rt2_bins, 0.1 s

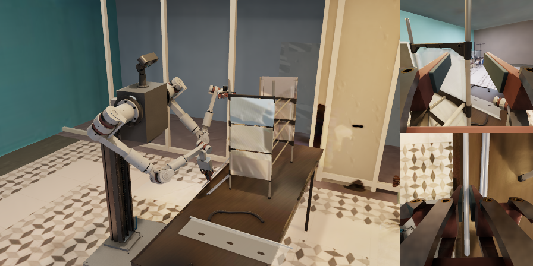R 309 237 69, 5 43 -90, 99 -12 -1, 8. L 402 310 599, 42 -90 14, -90 -43 -5, 50. Camera 944 -1679 1114, -32 88 -34, 94 34 0

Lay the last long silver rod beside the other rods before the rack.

0 129 129 124 128 128 124 255 128 128 128 128 128 128 91
